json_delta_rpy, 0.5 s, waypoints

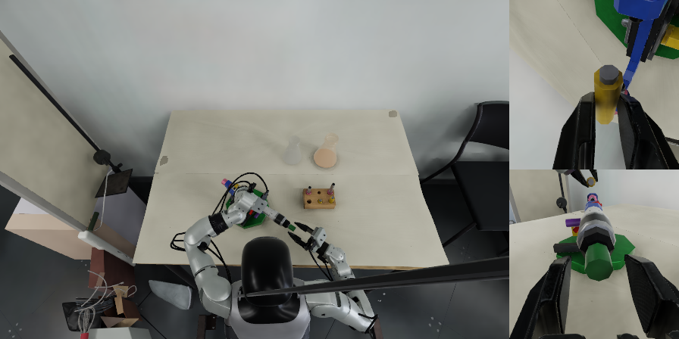R 244 -108 99, 61 79 4, 79 -61 -6, 40. L 383 75 152, 63 13 -77, -67 58 -46, 15. Camera -96 17 1053, 53 1 -85, -3 -100 -3

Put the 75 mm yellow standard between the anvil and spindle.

{"right": {"position": {"x": 0.0, "y": 0.0, "z": -0.1}, "grip": 0.48}, "left": {"position": {"x": -0.2, "y": -1.4, "z": -16.9}, "rotation": {"roll": -0.5, "pitch": -0.9, "yaw": 0.1}, "grip": 0.00}}
